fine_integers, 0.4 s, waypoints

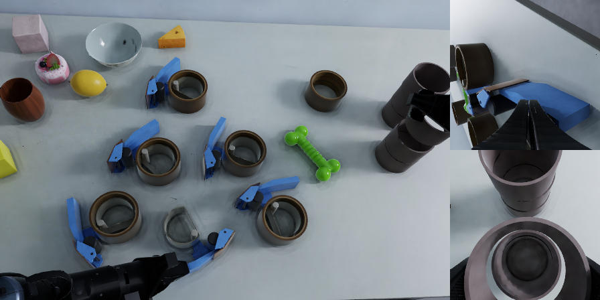R 368 -446 162, 45 -16 -88, -36 -93 -2, 81. L 115 25 50, 28 -76 -58, -20 55 -81, 1. Camera 8 5 704, 46 -8 -88, -2 -100 9
36791,-44619,16216,29259,-5511,7467,8129,11499,2531,5004,-4620,26206,-13452,146

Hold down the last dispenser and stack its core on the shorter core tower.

37005,-44603,13710,29243,-5580,7470,7096,10947,3590,3588,-4714,26749,-12637,150
